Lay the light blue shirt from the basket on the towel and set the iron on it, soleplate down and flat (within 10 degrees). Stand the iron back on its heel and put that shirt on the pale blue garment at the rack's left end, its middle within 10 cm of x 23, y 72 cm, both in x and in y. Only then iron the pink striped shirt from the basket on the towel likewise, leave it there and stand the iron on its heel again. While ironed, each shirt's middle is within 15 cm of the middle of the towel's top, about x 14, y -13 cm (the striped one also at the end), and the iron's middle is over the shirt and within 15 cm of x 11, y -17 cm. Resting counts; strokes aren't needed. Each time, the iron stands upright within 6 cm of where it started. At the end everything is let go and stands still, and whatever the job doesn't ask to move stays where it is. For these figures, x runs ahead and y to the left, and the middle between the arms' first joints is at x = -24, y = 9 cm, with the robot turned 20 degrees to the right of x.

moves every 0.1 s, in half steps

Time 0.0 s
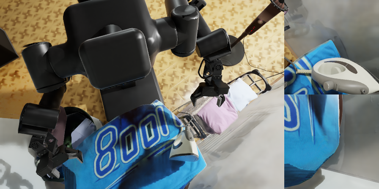C577 R425700211545558432416502446107e399692324 L572700281500559419400499499107e537663401

R477508520498494512500
R456516539496488526500
R456520539499492523500
R458520539499490523500
R448520544497488529500e443440566
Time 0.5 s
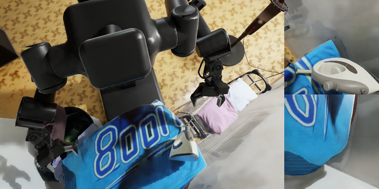C577 R416703218540563434422485439107e391685334 L572700281500559419400499499107e537663401

R454520540499492523500e447444555
R453520542501490523500
R450520545497488529500
R456522539499492523500
R458528541500490521500e470434547
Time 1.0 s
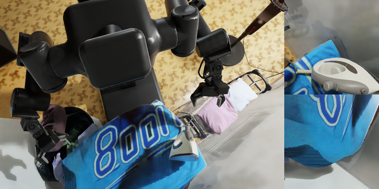C577 R405707228532568435434467433107e383671348 L572700281500559419400499499107e537663401

R452528546497486529500e465420550
R459528542502490521500
R466532540500486521500
R461538544494480525500
R470532536498488518500e473438519
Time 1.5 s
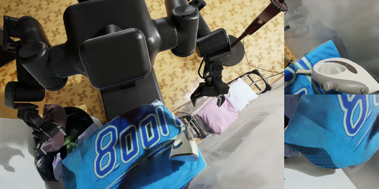C577 R396714237527571435452452427107e378656357 L572700281500559419400499499107e537663401

R473538538500488519500e468438509
R478546543497476524500
R482540536500486515500
R487542534500486513500
R490550537494476519500e476468490
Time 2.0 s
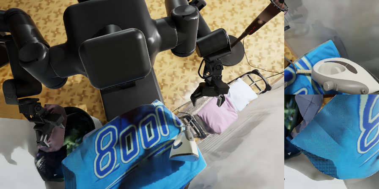C577 R392723244525572436473441424107e373646358 L572700281500559419400499499107e537663401

R490542530498484514500e478474491
R496546532500482513500
R500556532495472515500
R497548529499482510500
R500548527499482510500
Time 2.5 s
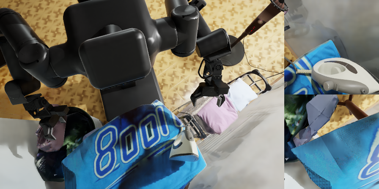C577 R391734251527573438495436423107e368643354 L572700281500559419400499499107e537663401

R504558528495474515500
R501546523497480510500
R506544521497480510500
R504558527495474515500
R506544521497480510500
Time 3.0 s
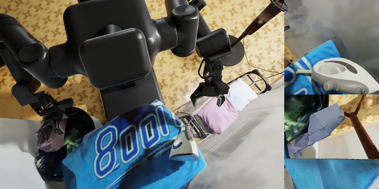C577 R391747258531574441519434427107e364645349 L572700281500559419400499499107e537663401

R504544520497480510500
R505556525493474515500
R503546522497482510500
R507542519497482510500
R505546518494478511500
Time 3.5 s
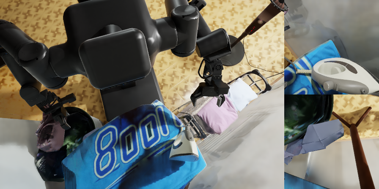C577 R392759264534575444540434436107e362648345 L572700281500559419400499499107e537663401

R504544520495480509500
R503526509498490506500
R502520507498492506500
R502522507496490505500
R501522509498490506500
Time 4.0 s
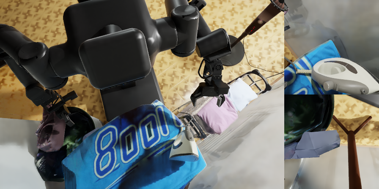C577 R392766267536576446550436442107e362652342 L572700281500559419400499499107e537663401

R503518505498492506500
R503514503497494503500
R503512503497494501500
R501510503
R501510503499496502500
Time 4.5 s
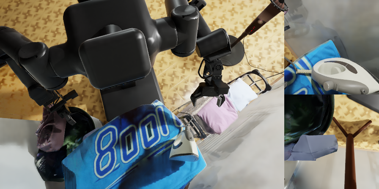C577 R393770269536576447555436446107e362653341 L572700281500559419400499499107e537663401

R501510503499494504500
R501508503
R500504500
hold
hold
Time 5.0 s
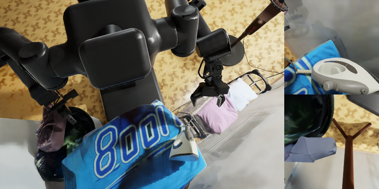C577 R393771270537577447557437447107e363655340 L572700281500559419400499499107e537663401

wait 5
R520518496489506494500
R540536494478512489500
R551546497476516484500
R551544493475516486500
R531528495486510491500
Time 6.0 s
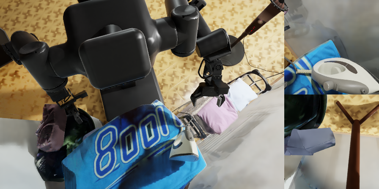C577 R401779268537562431546423456107e374667343 L572700281500559419400499499107e537663401

R529524495488508492500
R526524491484510491500
R534528498487510489500
R518518495493506496500
R514514496495504496500
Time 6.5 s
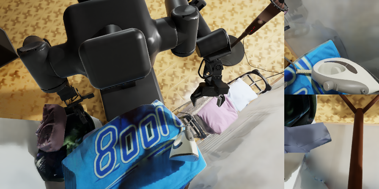C577 R407784267536551422538416462107e383676342 L572700281500559419400499499107e537663401

R514512496491506495500
R517516499493506496500
R515514499495504496500
R511510497495504496500
R511508497e504510487
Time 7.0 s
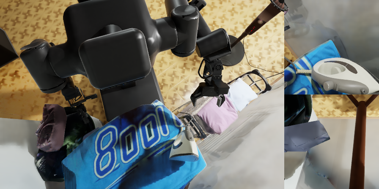C577 R410787266534546418534412465107e387680340 L572700281500559419400499499107e537663401

R511508499496502499500e500510485
R511506499494500498500
R509508499497502497500
R507506498
R504502501
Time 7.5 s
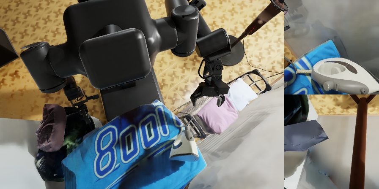C577 R411788266534543416532411468107e389683337 L572700281500559419400499499107e537663401

hold
hold
R507508473496496501500
R513516445493490502500
R513512447493492502500
R511510445493492502500
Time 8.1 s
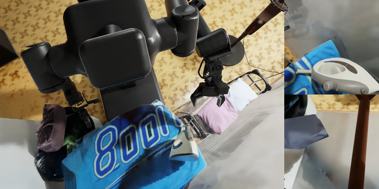C577 R413791258538540416535410473107e390686331 L572700281500559419400499499107e537663401

R514518442494490505500
R510510449495492503500
R511508459496496501500
R512514464497496501500
R516516455
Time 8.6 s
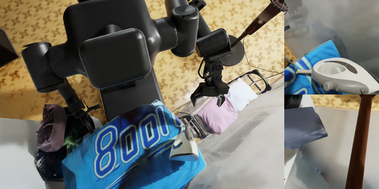C577 R417794248542538418538410478107e394691320 L572700281500559419400499499107e537663401

R515514452
R516514455
R516516457e520514450
R518516457
R520514456
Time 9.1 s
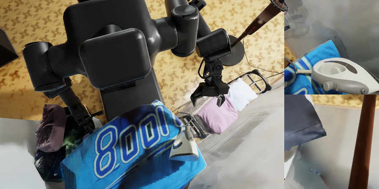C577 R421799238542538417538410478107e399695309 L572700281500559419400499499107e537663401

R510508470499500502460
R502502486500500500460
R500500500500500500460
R502500501500500500460
R500500500500500500460
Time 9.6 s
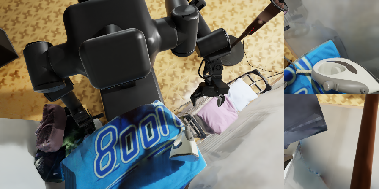C577 R422799235542537417538410479046e401696305 L572700281500559419400499499107e537663401

R499502502500500500460
R499502502500500500461
R502500501500500500464
R502500501500500500465
R499500502500500500465
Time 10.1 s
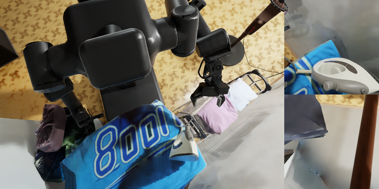C577 R422799235542538417538410478035e400695306 L572700281500559419400499499107e537663401

hold
R493476508504498501490
R489450515507496504490
R479436525507494504490
R481438527507494504490
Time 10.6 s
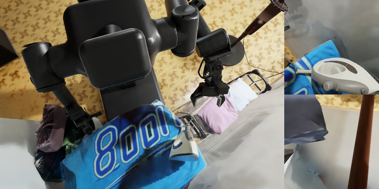C577 R421790238543543421541412475034e389690318 L572700281500559419400499499107e537663401

R487462515
R492486506
R496496499
R497496497
hold
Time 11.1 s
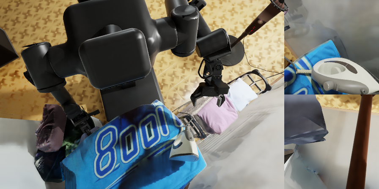C577 R420787239544544422542413475034e383685323 L572700281500559419400499499107e537663401

hold
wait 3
R490454512502504501490
R481408526504506501490
R472390543502504501490
R467396550501504503490
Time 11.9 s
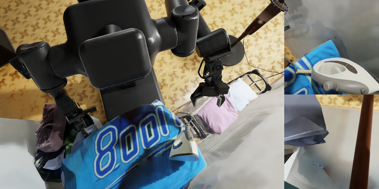C577 R416769243540545420541413472034e374674333 L572700281500559419400499499107e537663401

R458402554499506502490
R452404558496506501490
R447404555493504502490
R449402549493504502490
R454394534492502499490
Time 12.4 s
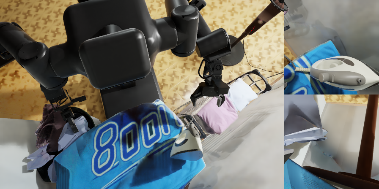C577 R404744255536541416540412474033e365650346 L572700281500559419400499499107e537663401

R462390526492500498490e469392518
R468384509492498499490e471392505
R479384500494494498490
R488384492495494496490
R491384489494494498490
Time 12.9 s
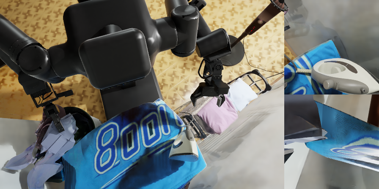C577 R398714255540534415538409481032e360624348 L572700281500559419400499499107e537663401

R495384484496494499490
R498384480499492497490
R501384477497492497490
R502384475497492497490
R500432487
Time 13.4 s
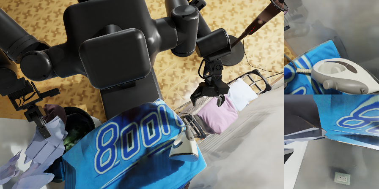C577 R398686249545531416535407485032e363602348 L572700281500559419400499499107e537663401

R499480497
hold
hold
hold
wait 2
R525500487497504501490
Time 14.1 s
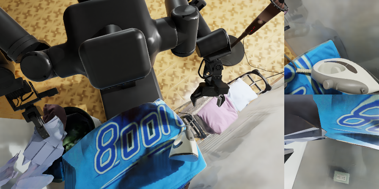C577 R398685249545531416536408485032e363601348 L572700281500559419400499499107e537663401

R553500473496506501490
R572494464492506498490
R550494476493502496490
R549494478493502496490
R556498469494506500490
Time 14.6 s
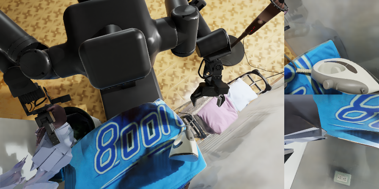C577 R410685242540529413537408487033e361612348 L572700281500559419400499499107e537663401

R572492464492506498490e490594499
R550492476495504496490e497570503
R548490473494504494490
R558496468492504498490
R574492465490504497490
